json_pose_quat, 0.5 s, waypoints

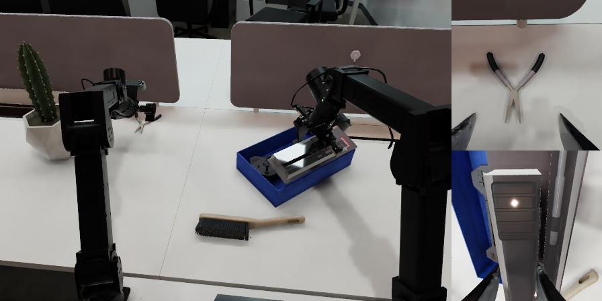R 419 -121 134, 22 17 -96, -75 -60 -28, 39. L 595 422 68, 64 -3 -77, -3 -100 2, 86. Camera -276 26 698, 75 8 -65, 11 -99 0
{"right": {"position": [0.419, -0.121, 0.134], "rotation": [0.128, -0.892, 0.429, -0.064], "gripper": 0.039}, "left": {"position": [0.595, 0.422, 0.068], "rotation": [0.013, 0.939, -0.013, 0.342], "gripper": 0.086}}

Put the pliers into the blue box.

{"right": {"position": [0.427, -0.105, 0.134], "rotation": [0.149, -0.894, 0.417, -0.066], "gripper": 0.000}, "left": {"position": [0.599, 0.430, 0.069], "rotation": [0.010, 0.938, -0.021, 0.346], "gripper": 0.088}}
